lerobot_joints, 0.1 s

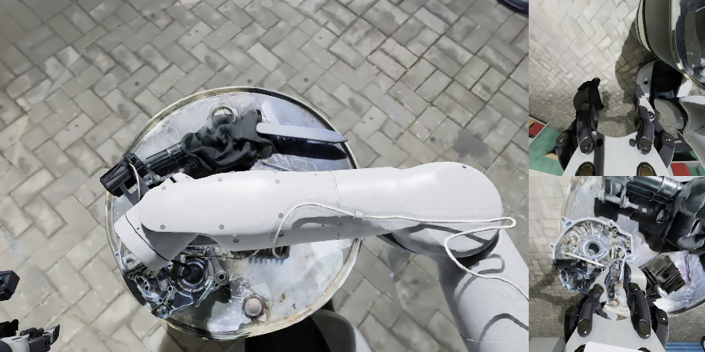R joints 15 -91 -5 -75 9 51 68, 449 114 131, 29 14 -95, 44 -90 0, 20. L joints 138 -4 -149 -126 7 22 -85, 319 396 133, 18 9 -98, -16 -98 -12, 53. Camera 277 -7 765, 28 -9 -96, -32 -95 -1
{"right_j1.pos": 14.6, "right_j2.pos": -91.1, "right_j3.pos": -5.3, "right_j4.pos": -74.8, "right_j5.pos": 9.2, "right_j6.pos": 50.6, "right_j7.pos": 68.1, "right_grip.pos": 17, "left_j1.pos": 137.6, "left_j2.pos": -4.0, "left_j3.pos": -149.2, "left_j4.pos": -126.1, "left_j5.pos": 7.1, "left_j6.pos": 22.1, "left_j7.pos": -85.5, "left_grip.pos": 44}

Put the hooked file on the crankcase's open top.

{"right_j1.pos": 16.0, "right_j2.pos": -85.1, "right_j3.pos": -5.7, "right_j4.pos": -78.7, "right_j5.pos": 9.2, "right_j6.pos": 46.5, "right_j7.pos": 69.4, "right_grip.pos": 19, "left_j1.pos": 137.6, "left_j2.pos": -4.0, "left_j3.pos": -149.2, "left_j4.pos": -126.1, "left_j5.pos": 7.1, "left_j6.pos": 22.1, "left_j7.pos": -85.5, "left_grip.pos": 44}
